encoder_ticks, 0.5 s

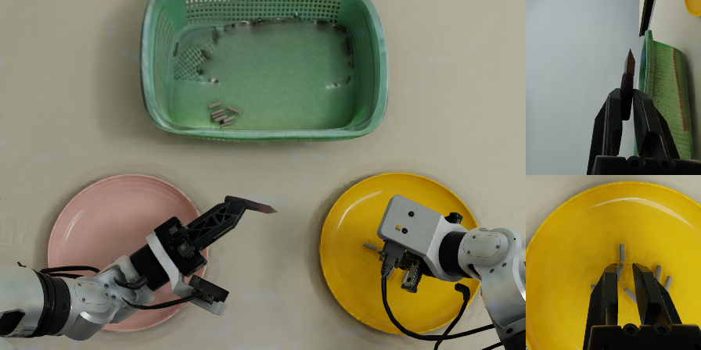R joints -31 -67 41 3 30 23 56, 284 -149 37, 17 58 -80, 96 -30 -1, 14. L joints -65 55 -119 -13 13 22 58, 294 34 107, 65 -76 9, 11 -3 -99, 11. Camera 81 -18 927, 30 3 -95, 11 -99 0
1693,1291,2517,2085,2386,2315,2690,14,1306,2669,696,1895,2194,2300,2710,11

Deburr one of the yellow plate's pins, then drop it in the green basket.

1678,1341,2541,2103,2367,2330,2668,13,1306,2670,697,1895,2194,2300,2710,0
